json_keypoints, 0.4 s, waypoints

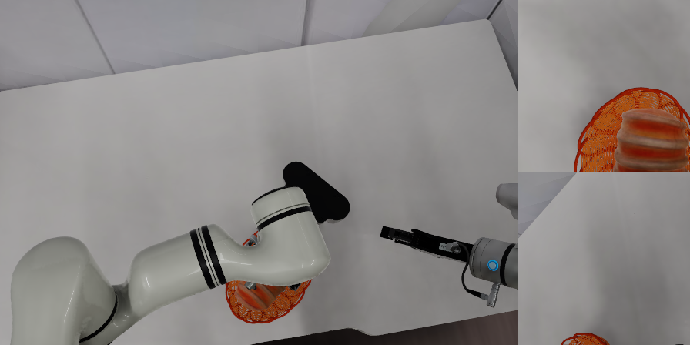R 292 -220 123, 46 57 -68, -18 -69 -70, 35. L 274 -18 107, 3 1 -100, -75 -66 -3, 51. Camera 156 24 916, 33 -5 -94, -15 -99 0
{"right": {"points": [236.6, -289.3, 204.1, 296.5, -201.6, 141.9, 286.8, -239.4, 103.4]}, "left": {"points": [270.5, -19.8, 227.2, 247.1, -41.8, 106.2, 300.5, 5.5, 108.3]}}

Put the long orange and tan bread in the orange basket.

{"right": {"points": [236.6, -289.3, 204.1, 296.7, -201.1, 142.4, 286.9, -239.7, 103.1]}, "left": {"points": [270.1, -19.8, 198.9, 251.5, -37.6, 78.1, 295.1, 1.0, 79.8]}}
